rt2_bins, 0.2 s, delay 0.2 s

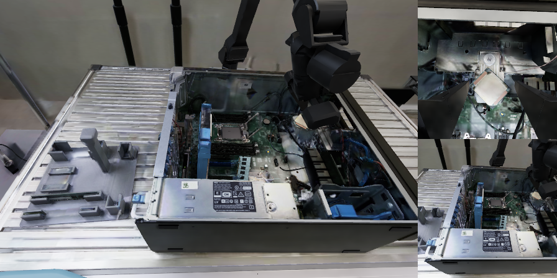R 184 333 128, -24 34 -91, 80 60 1, 68. Camera 668 330 471, -57 -34 -75, -56 82 6

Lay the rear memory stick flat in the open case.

0 137 119 159 131 126 114 75
